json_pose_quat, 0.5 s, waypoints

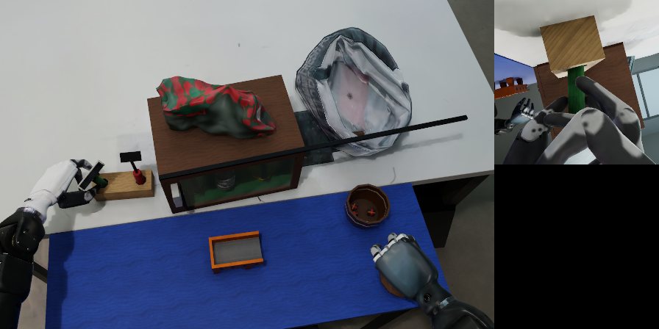R 369 -266 78, 26 16 -95, 63 72 30, 33, tips -74 87 152, -81 139 161, -83 101 130, -110 121 131, -97 103 84. L 599 306 73, 16 -91 -38, 97 6 25, 16, tips 65 100 153, 69 141 158, 74 111 130, 101 133 132, 88 112 84. Camera 140 38 957, 46 -5 -89, -11 -99 0
{"right": {"position": [0.369, -0.266, 0.078], "rotation": [0.096, 0.353, 0.922, 0.125], "gripper": 0.033, "thumb": [-0.074, 0.087, 0.152], "index": [-0.081, 0.139, 0.161], "middle": [-0.083, 0.101, 0.130], "ring": [-0.110, 0.121, 0.131], "little": [-0.097, 0.103, 0.084]}, "left": {"position": [0.599, 0.306, 0.073], "rotation": [0.471, 0.618, 0.555, -0.297], "gripper": 0.016, "thumb": [0.065, 0.100, 0.153], "index": [0.069, 0.141, 0.158], "middle": [0.074, 0.111, 0.130], "ring": [0.101, 0.133, 0.132], "little": [0.088, 0.112, 0.084]}}

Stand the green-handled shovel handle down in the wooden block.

{"right": {"gripper": 0.032}, "left": {"position": [0.605, 0.304, 0.068], "rotation": [0.441, 0.593, 0.587, -0.330], "gripper": 0.000, "index": [0.068, 0.141, 0.158]}}
